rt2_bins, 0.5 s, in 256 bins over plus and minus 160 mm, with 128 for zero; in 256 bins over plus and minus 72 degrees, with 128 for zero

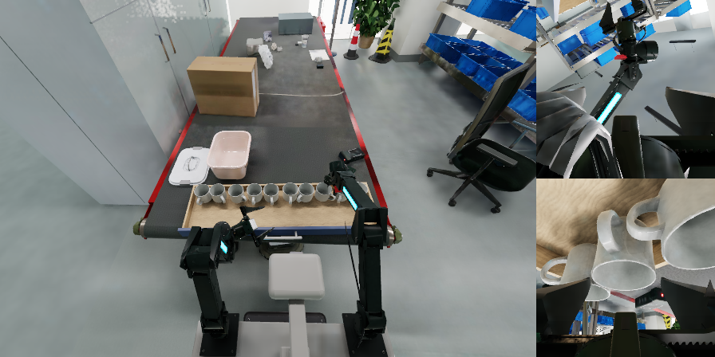R 575 -293 106, 45 -40 -80, 66 75 0, 86. L 356 83 198, 42 -90 6, 80 41 45, 87. Camera -66 53 959, 64 3 -77, 1 -100 -3

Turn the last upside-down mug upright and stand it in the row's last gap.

0 65 133 188 128 128 128 8 128 128 128 128 128 128 0
